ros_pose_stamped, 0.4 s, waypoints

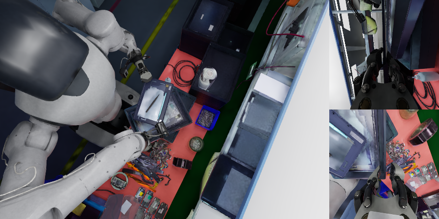R 337 -41 238, 19 25 -95, 80 -60 0, 25. L 162 231 233, 82 -57 -7, -6 4 -100, 7. Camera 417 -51 1098, -11 21 -97, 88 47 0
right_pose: {position: {x: 0.3372, y: -0.0410, z: 0.2381}, orientation: {x: -0.881, y: -0.444, z: -0.144, w: 0.072}}
right_gripper: {position: 0.0255}
left_pose: {position: {x: 0.1620, y: 0.2308, z: 0.2334}, orientation: {x: -0.338, y: 0.648, z: -0.605, w: 0.314}}
left_gripper: {position: 0.0075}

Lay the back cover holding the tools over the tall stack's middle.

right_pose: {position: {x: 0.3371, y: -0.0409, z: 0.2381}, orientation: {x: -0.881, y: -0.444, z: -0.144, w: 0.072}}
right_gripper: {position: 0.0265}
left_pose: {position: {x: 0.1583, y: 0.2387, z: 0.2611}, orientation: {x: -0.330, y: 0.627, z: -0.626, w: 0.327}}
left_gripper: {position: 0.0000}
